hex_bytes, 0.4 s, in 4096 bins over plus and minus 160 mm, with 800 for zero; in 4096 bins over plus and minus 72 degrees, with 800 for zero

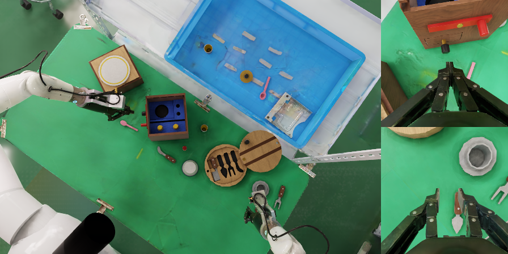R 244 1482 -78, -8 97 25, 98 2 21, 31. L -239 1459 300, 59 81 -6, -9 0 -100, 0. Camera 1539, 0 99 16, 100 0 0

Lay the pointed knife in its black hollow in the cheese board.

6F08977B97E880280FA77800800800800800800FFF
